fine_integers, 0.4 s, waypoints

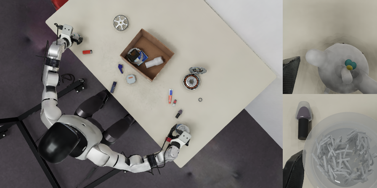R 314 -417 51, 80 3 -60, 3 -100 -2, 82. L 374 382 45, 60 17 -78, 29 -96 1, 82. Camera 295 -150 1186, 4 3 -100, 60 -80 0
31397,-41715,5101,-27888,-282,-13871,8236,37440,38207,4525,-28580,-4372,-9955,8211

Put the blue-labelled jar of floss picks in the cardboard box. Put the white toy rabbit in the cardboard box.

30717,-41828,4692,-27992,-280,-13714,2160,37329,38024,4060,-28697,-4047,-9818,747
